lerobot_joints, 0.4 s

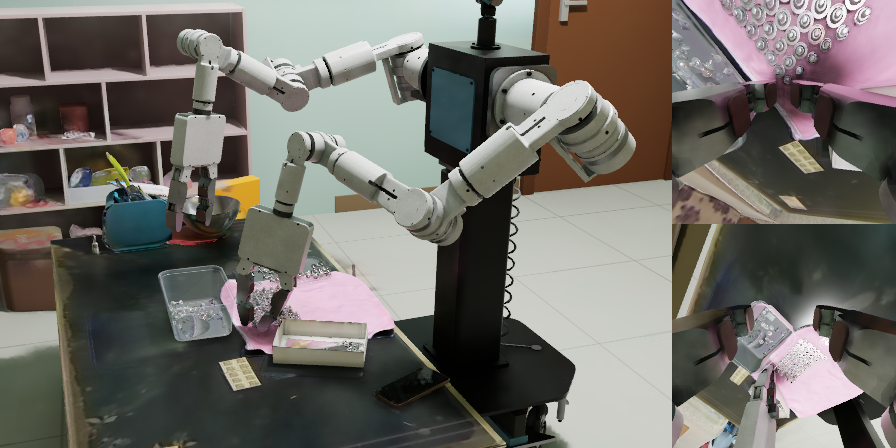R joints -18 85 68 -52 26 109 65, 692 -240 195, 18 5 -98, -77 -62 -17, 101. L joints -133 -111 156 -66 -18 95 59, 591 20 13, 26 -3 -96, -74 63 -22, 32. Camera 986 1676 887, -32 -88 -34, -94 34 0
{"right_j1.pos": -17.6, "right_j2.pos": 84.6, "right_j3.pos": 68.2, "right_j4.pos": -52.2, "right_j5.pos": 26.3, "right_j6.pos": 109.3, "right_j7.pos": 65.4, "right_grip.pos": 100, "left_j1.pos": -133.3, "left_j2.pos": -110.8, "left_j3.pos": 155.7, "left_j4.pos": -66.3, "left_j5.pos": -18.4, "left_j6.pos": 95.1, "left_j7.pos": 59.0, "left_grip.pos": 32}

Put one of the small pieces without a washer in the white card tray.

{"right_j1.pos": -18.1, "right_j2.pos": 84.5, "right_j3.pos": 68.2, "right_j4.pos": -53.3, "right_j5.pos": 26.5, "right_j6.pos": 109.4, "right_j7.pos": 65.8, "right_grip.pos": 100, "left_j1.pos": -132.9, "left_j2.pos": -110.8, "left_j3.pos": 156.0, "left_j4.pos": -66.7, "left_j5.pos": -18.3, "left_j6.pos": 95.4, "left_j7.pos": 58.7, "left_grip.pos": 19}
